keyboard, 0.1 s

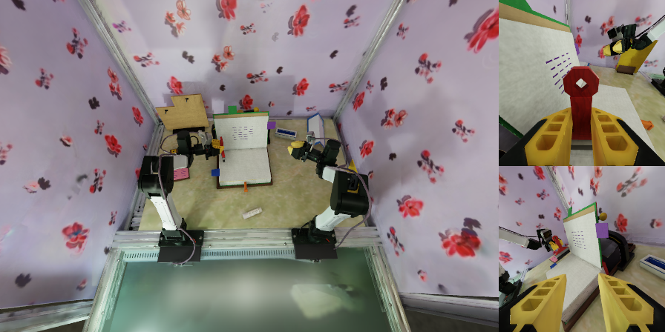R 206 759 551, -85 8 51, 50 38 78, 41. L -140 796 580, 95 12 29, 30 -6 -95, 20. Camera 963, 0 86 50, 100 0 0

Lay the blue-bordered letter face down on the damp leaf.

R> d6 f6 w3 k1 e2 x3 L> x20
